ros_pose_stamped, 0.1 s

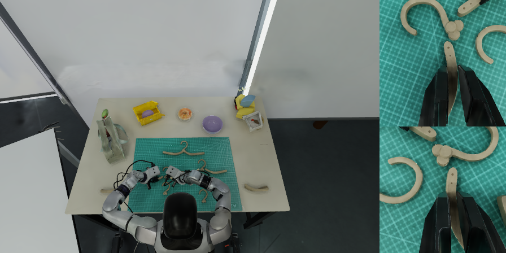R 300 62 19, 26 51 -82, 88 -47 0, 9. L 299 156 21, 20 -56 -81, -94 -35 1, 11. Camera -107 -23 1179, 55 -1 -84, -1 -100 0
right_pose: {position: {x: 0.2998, y: 0.0624, z: 0.0189}, orientation: {x: -0.818, y: -0.491, z: -0.255, w: 0.156}}
right_gripper: {position: 0.0093}
left_pose: {position: {x: 0.2990, y: 0.1559, z: 0.0207}, orientation: {x: 0.781, y: -0.542, z: 0.252, w: 0.181}}
left_gripper: {position: 0.0105}

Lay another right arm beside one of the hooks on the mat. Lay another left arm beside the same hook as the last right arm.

right_pose: {position: {x: 0.2998, y: 0.0624, z: 0.0185}, orientation: {x: -0.818, y: -0.491, z: -0.256, w: 0.156}}
right_gripper: {position: 0.0000}
left_pose: {position: {x: 0.2983, y: 0.1567, z: 0.0203}, orientation: {x: 0.780, y: -0.543, z: 0.251, w: 0.182}}
left_gripper: {position: 0.0000}
